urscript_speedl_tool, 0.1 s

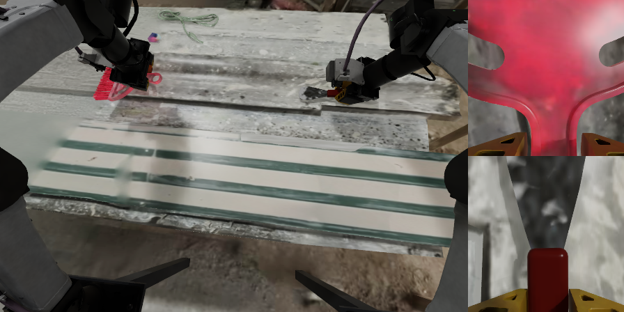R 267 471 370, -39 89 23, 7 -23 97, 20. L -249 410 391, -6 93 36, 25 -33 91, 26. Camera 513, -4 93 37, 100 5 0

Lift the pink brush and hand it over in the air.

speedl(in_tool([-0.016, -0.016, 0.036, 0.05, 0.05, -0.01]), a=5) # right
rq_move(255) # right
speedl(in_tool([-0.002, 0.008, -0.008, -0.02, 0.02, 0.01]), a=5) # left
rq_move(255) # left
